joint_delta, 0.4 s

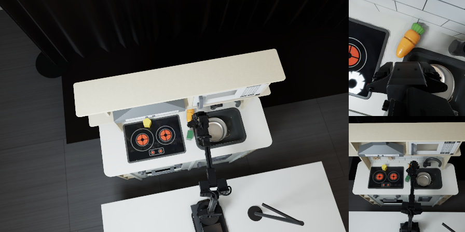R joints -8 16 -15 5 75 -23, 400 -47 133, 24 5 -97, 24 -97 1, 52. Camera 109 130 1308, 28 -7 -96, -25 -97 0

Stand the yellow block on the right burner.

R588498495471478619501
